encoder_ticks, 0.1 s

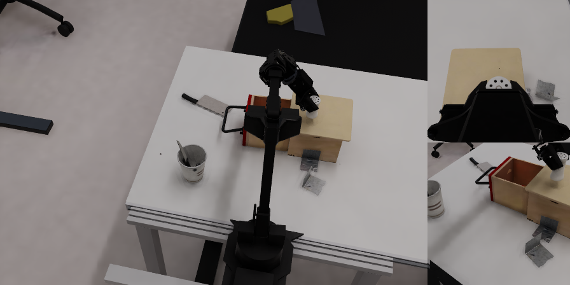R joints 5 22 -7 -42 81 104, 368 -72 167, -3 -67 -74, -100 3 1, 29. Camera -529 -17 1118, 60 13 -79, 21 -98 -1
2104,2301,1974,1565,2970,3236,29

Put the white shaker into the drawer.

2104,2299,1971,1569,2972,3233,0
